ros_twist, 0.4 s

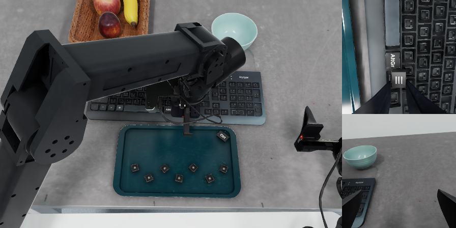R 239 -304 127, 97 0 -24, -2 -100 -7, 88. L 317 -22 33, 25 14 -96, 97 -5 24, 14. Camera -33 5 623, 48 0 -87, -1 -100 0

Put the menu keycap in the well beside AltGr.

right_twist: {linear: {x: 0.000, y: 0.000, z: 0.000}, angular: {x: 0.00, y: 0.00, z: 0.00}}
right_gripper: {position: 0.088}
left_twist: {linear: {x: -0.007, y: -0.002, z: -0.016}, angular: {x: 0.00, y: 0.00, z: 0.00}}
left_gripper: {position: 0.008}
